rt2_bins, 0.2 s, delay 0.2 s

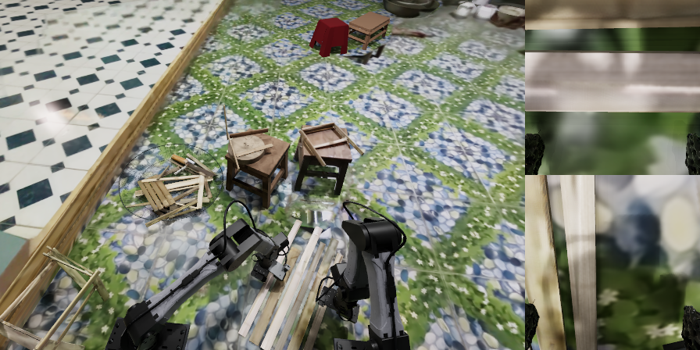R 170 -274 -201, 2 0 -100, -39 -92 -1, 92. L 320 0 -278, 0 0 -100, -92 40 0, 89. Camera -87 15 843, 65 2 -76, 8 -100 3

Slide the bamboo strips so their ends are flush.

0 123 127 129 128 130 126 0 128 128 128 128 128 128 13
